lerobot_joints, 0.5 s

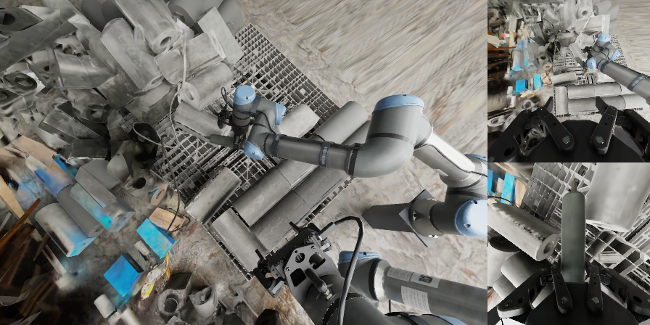R joints -58 -155 -52 -63 109 -9, 731 145 161, -18 26 -95, 61 -73 -31, 51. L joints -46 -53 -111 -84 70 40, 375 303 676, 50 0 -87, -1 -100 -1, 88. Camera 458 331 1204, 17 -14 -97, -61 -79 1
{"right_j1.pos": -58.2, "right_j2.pos": -154.9, "right_j3.pos": -52.4, "right_j4.pos": -63.2, "right_j5.pos": 108.6, "right_j6.pos": -9.0, "right_grip.pos": 59, "left_j1.pos": -45.7, "left_j2.pos": -53.1, "left_j3.pos": -110.5, "left_j4.pos": -83.8, "left_j5.pos": 69.9, "left_j6.pos": 39.9, "left_grip.pos": 100}

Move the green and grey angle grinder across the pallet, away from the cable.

{"right_j1.pos": -63.2, "right_j2.pos": -152.2, "right_j3.pos": -50.0, "right_j4.pos": -63.6, "right_j5.pos": 107.8, "right_j6.pos": 4.4, "right_grip.pos": 13, "left_j1.pos": -45.7, "left_j2.pos": -53.1, "left_j3.pos": -110.5, "left_j4.pos": -83.8, "left_j5.pos": 69.9, "left_j6.pos": 39.9, "left_grip.pos": 100}
